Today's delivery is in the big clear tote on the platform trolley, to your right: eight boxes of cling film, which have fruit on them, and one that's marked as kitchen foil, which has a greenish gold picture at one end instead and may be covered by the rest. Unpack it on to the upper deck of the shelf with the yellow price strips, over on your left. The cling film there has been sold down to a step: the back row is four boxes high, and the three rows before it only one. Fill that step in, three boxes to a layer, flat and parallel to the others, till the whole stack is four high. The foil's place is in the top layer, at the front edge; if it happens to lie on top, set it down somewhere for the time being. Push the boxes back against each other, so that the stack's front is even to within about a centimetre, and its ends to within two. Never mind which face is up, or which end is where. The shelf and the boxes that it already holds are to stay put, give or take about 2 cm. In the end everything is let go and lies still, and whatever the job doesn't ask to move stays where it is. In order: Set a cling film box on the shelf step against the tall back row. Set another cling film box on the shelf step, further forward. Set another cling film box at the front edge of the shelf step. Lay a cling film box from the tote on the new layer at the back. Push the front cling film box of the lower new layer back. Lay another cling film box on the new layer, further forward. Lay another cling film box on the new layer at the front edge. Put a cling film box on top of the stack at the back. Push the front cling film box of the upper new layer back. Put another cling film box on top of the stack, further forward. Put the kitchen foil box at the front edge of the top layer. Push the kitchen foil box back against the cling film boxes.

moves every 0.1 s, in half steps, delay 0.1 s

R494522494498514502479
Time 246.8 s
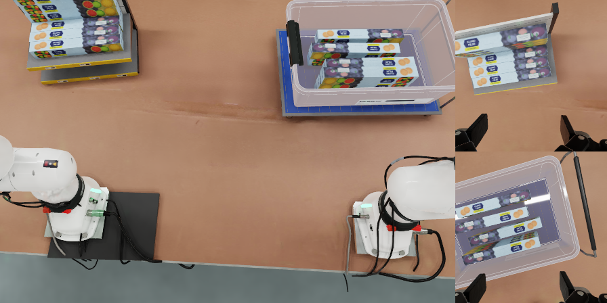C572 R666661414501600497598498479090e644622304 L391664430497600505600503495089e379621312

R486546491498526504479
R477570485496540504481
R469582479498548506500
R461586472498552508500
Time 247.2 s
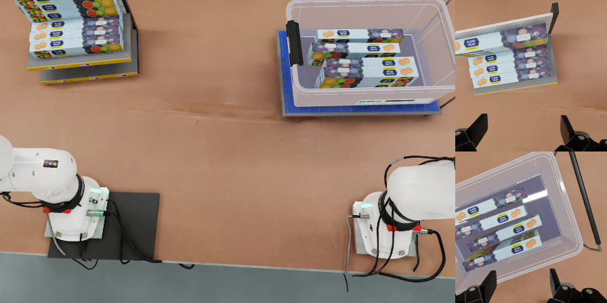C572 R665667414501600495594498466069e644622303 L391664430497600505600503495089e379621312

R456582466500554508500
R456580462500554510500
R456578460500554510500
R458578460500556508500
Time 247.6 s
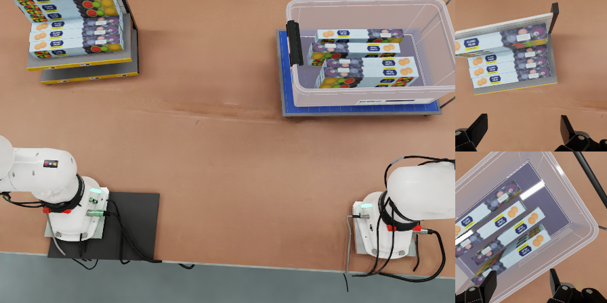C572 R661681412496600493582499443069e643621300 L391664430497600505600503495089e379621312

R458580462500556508500
R458580464500556508500
R458580466500556508500
R460580466500556508500
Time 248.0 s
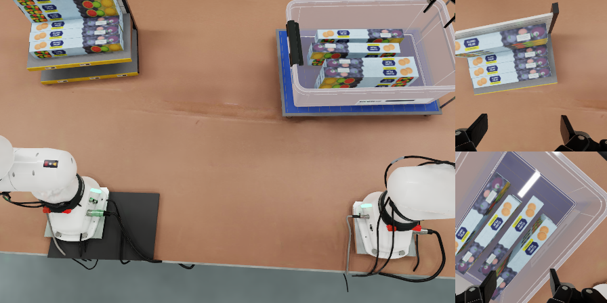C572 R657695408491599492563499422069e642620295 L391664430497600505600503495089e379621312

R462578466500556508500
R464574468500556510500
R464572468500556510500
R467568470500556508500
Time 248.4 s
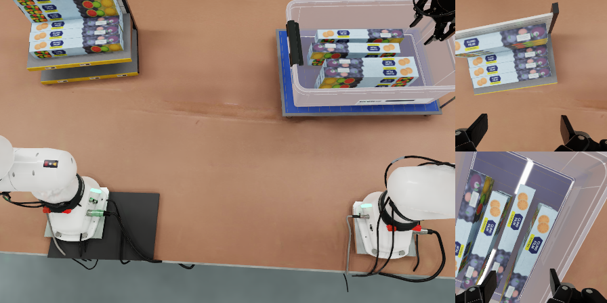C572 R653707406487599493543499410069e642620293 L391664430497600505600503495089e379621312

R467564472500556508500
R467562474500554508500
R465564474500550506500
R463568476502536504500
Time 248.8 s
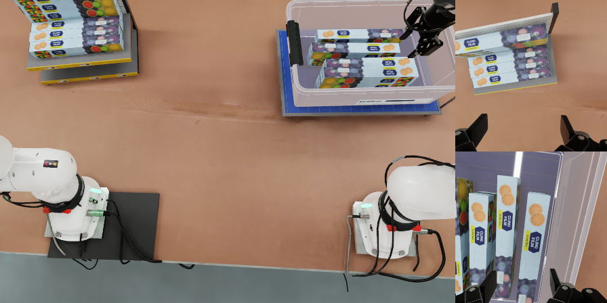C572 R648721403482598495514498401069e641620291 L391664430497600505600503495089e379621312

R461570478502522504500
R461568480504512504500
R469546485502508502500
R472540493502506502500
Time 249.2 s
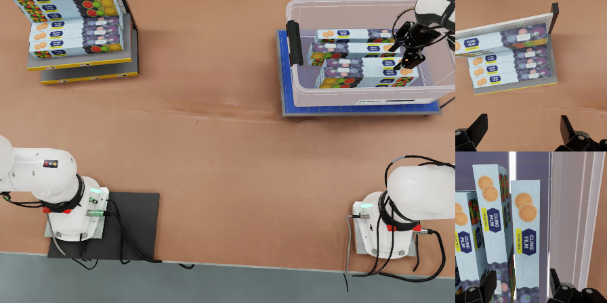C572 R643732400481598497504498400069e640620291 L391664430497600505600503495089e379621312

R472532499502506502500
R472532505502504502500
R472532505
R474530507
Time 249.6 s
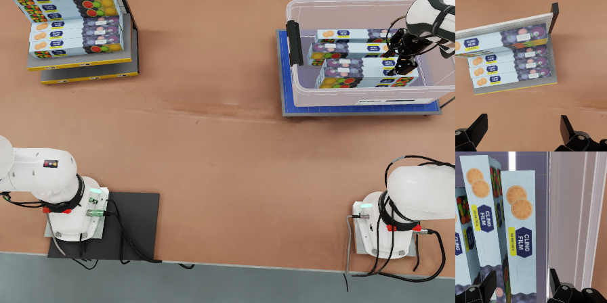C572 R641737398481598498503498400069e640620292 L391664430497600505600503495089e379621312

R476526507
R476522507502504504500
R478520507502504504500
R478520507
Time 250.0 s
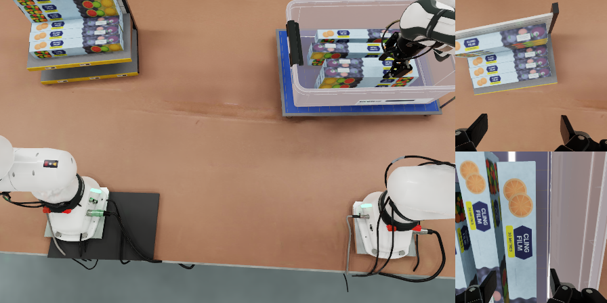C572 R639741398481598497503498400069e640620294 L391664430497600505600503495089e379621312

R478518507
R480514507
R482508507
R484504507
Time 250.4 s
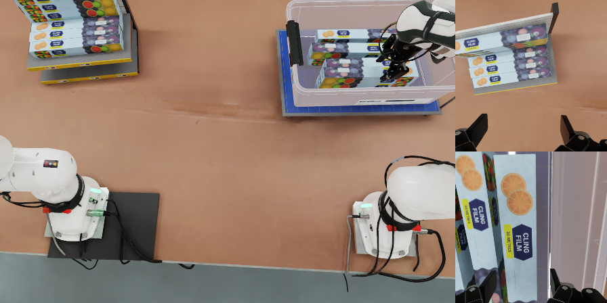C572 R638743398481598498503498400069e640620295 L391664430497600505600503495089e379621312

R486502507
R486502507
R486502507
R488502505
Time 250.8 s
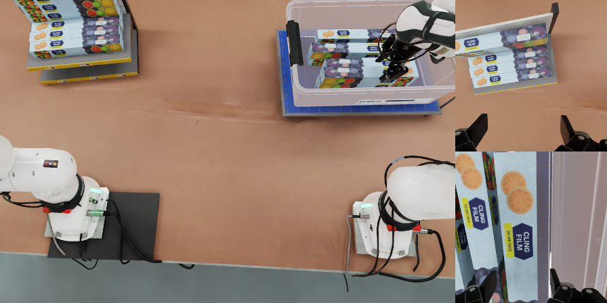C572 R638744399480598498503498400069e640620295 L391664430497600505600503495089e379621312

R492502502
hold
hold
hold
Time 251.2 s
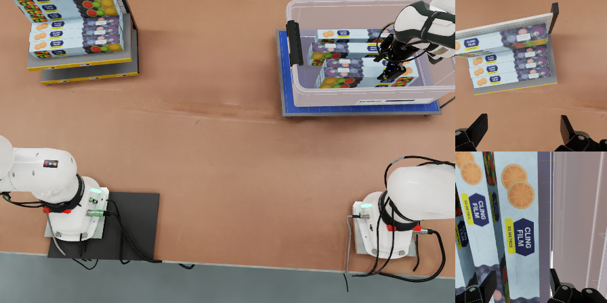C572 R636744399480598499502499400069e640620295 L391664430497600505600503495089e379621312

hold
R500506502
R500512504
R500520504
R500524502
R500528500
R500528500
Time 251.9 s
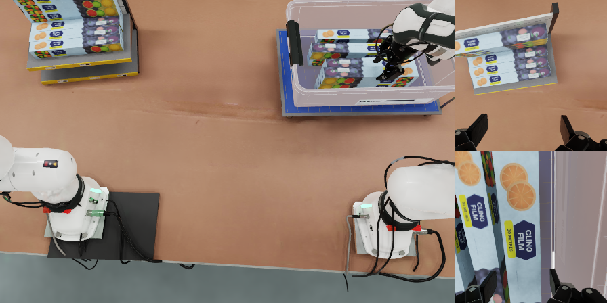C572 R636746400480598499501499400069e640620297 L391664430497600505600503495089e379621312

R500526500
R500518500
R500516498
R500514498
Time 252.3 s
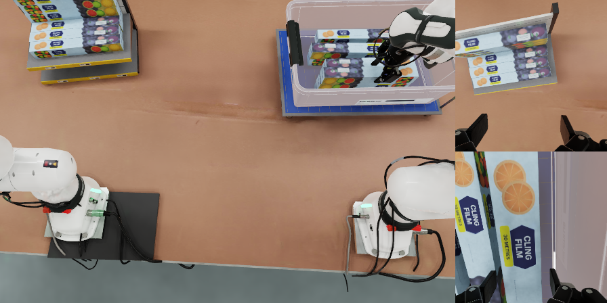C572 R636750400480598499500498400069e640621299 L391664430497600505600503495089e379621312

R500516498
R498516498
R498512498
R500508498
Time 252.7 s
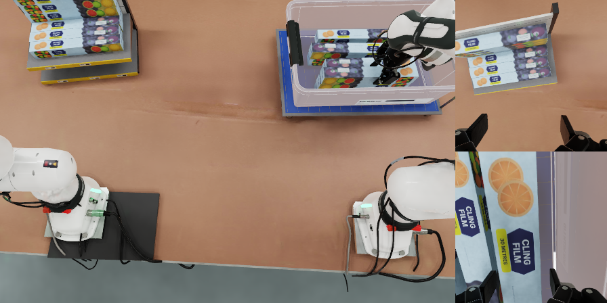C572 R636752399480598499499498400069e640621300 L391664430497600505600503495089e379621312

R500502500
R500500500502494500500
R500498500502494500500
hold
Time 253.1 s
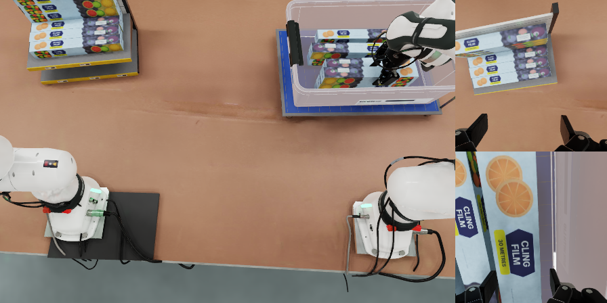C572 R636753399480598499499498400069e640621301 L391664430497600505600503495089e379621312

R500500500500496500460
R500500500500498500460
R500500500500498500460
R500500500500498500460
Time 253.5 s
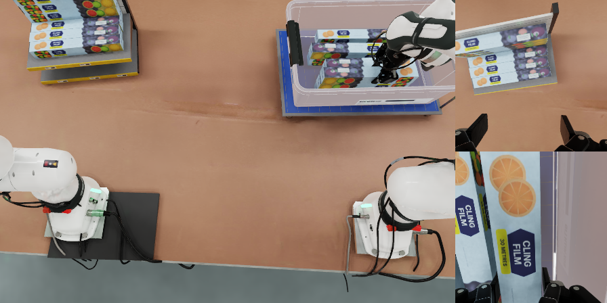C572 R636753399480598499501499400044e640621301 L391664430497600505600503495089e379621312

R500500498500500500464
R500500498500500500463
R500500498500500500463
hold
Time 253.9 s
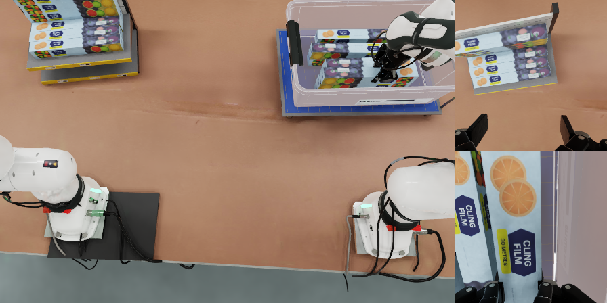C572 R636753399480598499502499400037e640621301 L391664430497600505600503495089e379621312

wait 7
R500476498 L520510495498490498491
R500454500 L539518488498480496491
R500424498 L565530483496470494491
R500396498 L585536478494464492500
R504396500 L577532480496468492500
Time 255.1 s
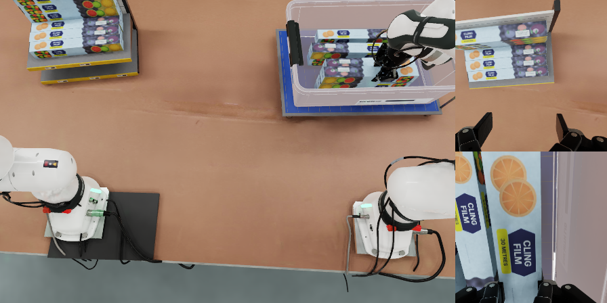C572 R636752399480598499502499400037e640621300 L394666429497600504600502502080e379621312

R508388498 L571530483498470492500
R512386495 L565526485498470492500
R516382495 L565526483498468492500
R520402495498504496490 L553520485498474494500
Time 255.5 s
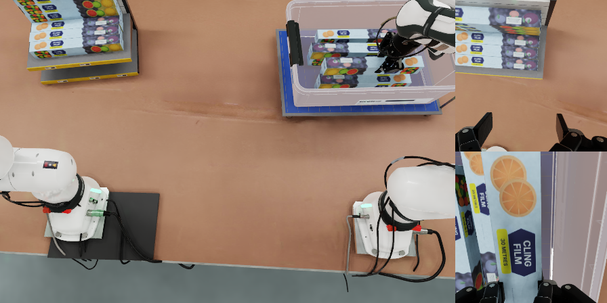C572 R633737400477597499504500400037e639620292 L405672426500600500598500520080e381621311

R506406496498504494490 L557522485498474494500
R490410494498506494490 L561524485498472492500
R474406495496506494490 L569526483498468490500
R480424497496504492490 L553520485500476492500
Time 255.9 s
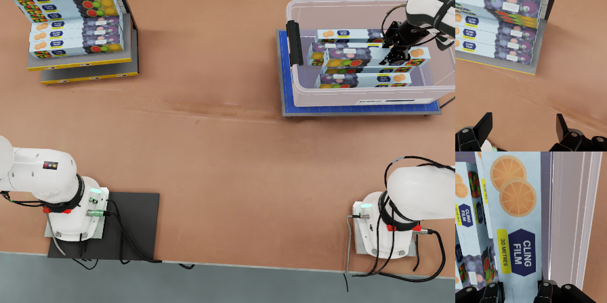C572 R631726400476597500503500400037e639619287 L413675423501600498594499533080e382621311

R462442498498504492490 L553520485498476494500
R446462499498504492490 L557522483498474492500
R430474497498506494490 L565524481498470492500
R442476499498506494490 L555520485498476492500
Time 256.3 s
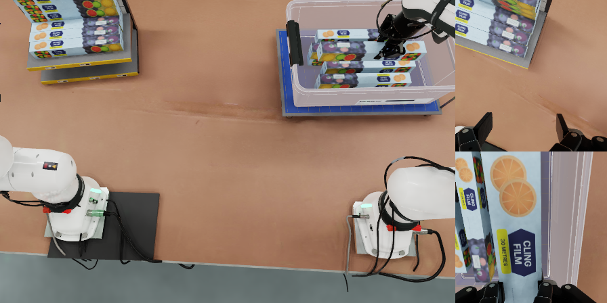C572 R623720400477597499503500400037e637619284 L420679422504600497590498545080e382621311

R438476503498506496490 L555520483498476494500
R434478507500506496490 L559522483498474492500
R422480512500508498490 L565524483498470492500
R435482513502508498490 L555520485498476492500
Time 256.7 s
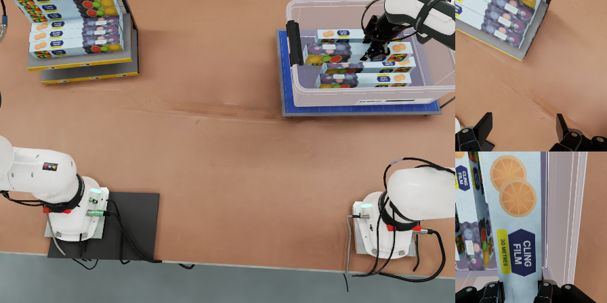C572 R613720399478598498503498400037e636620284 L427682420506600496584497554080e383621311

R429484515502508500490 L557522483498474492500
R423486518500508502490 L559522485498472492500
R413488520500508502490 L565524483498470492500
R429488521500506502490 L555520485498476494500
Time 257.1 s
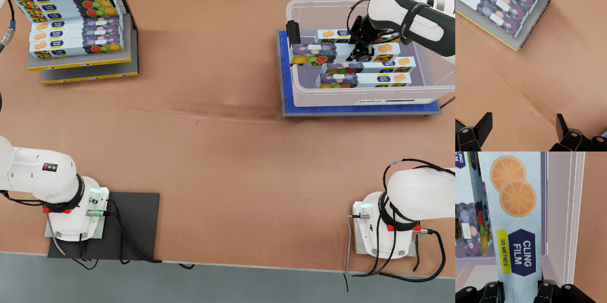C572 R602719398478598499503499400037e635620284 L434685418508600496576496564080e384621310

R423490524500506500490 L557522483498476492500
R419490526498506502490 L559522483496472492500
R409490526498508502490 L565526483496468492500
R425490528498508502490 L555520485496474492500
